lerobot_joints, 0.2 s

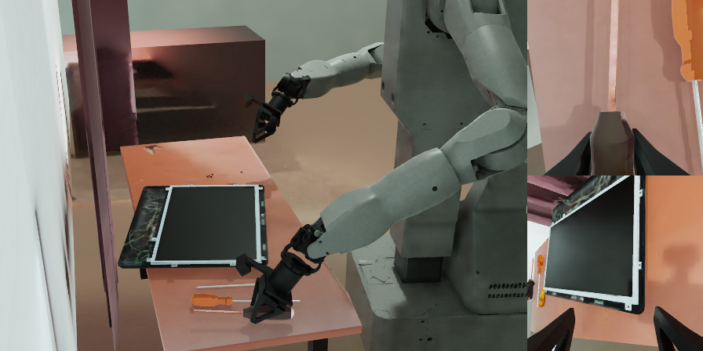R joints 1 -48 27 115 -104 -25 -25, 505 -142 167, 57 58 -58, 0 -70 -71, 62. L joints 5 66 -31 -75 66 26 5, 548 604 25, 57 -2 -82, -5 -100 -1, 30. Torso joints -485. Base. Camera 607 1826 877, -6 -92 -39, -100 6 0
{"right_j1.pos": 0.6, "right_j2.pos": -48.3, "right_j3.pos": 26.8, "right_j4.pos": 114.8, "right_j5.pos": -103.9, "right_j6.pos": -24.5, "right_j7.pos": -24.8, "right_grip.pos": 69, "left_j1.pos": 4.9, "left_j2.pos": 65.8, "left_j3.pos": -31.1, "left_j4.pos": -74.8, "left_j5.pos": 65.7, "left_j6.pos": 25.8, "left_j7.pos": 4.6, "left_grip.pos": 33, "t1.pos": -485.0, "forward.pos": 0.0, "left.pos": 0.0, "turn_left.pos": 0.0}

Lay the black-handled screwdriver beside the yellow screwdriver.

{"right_j1.pos": 0.6, "right_j2.pos": -48.3, "right_j3.pos": 26.8, "right_j4.pos": 114.8, "right_j5.pos": -103.9, "right_j6.pos": -24.5, "right_j7.pos": -24.8, "right_grip.pos": 70, "left_j1.pos": 4.9, "left_j2.pos": 65.8, "left_j3.pos": -31.1, "left_j4.pos": -74.8, "left_j5.pos": 65.7, "left_j6.pos": 25.7, "left_j7.pos": 4.6, "left_grip.pos": 60, "t1.pos": -485.0, "forward.pos": 0.0, "left.pos": 0.0, "turn_left.pos": 0.0}
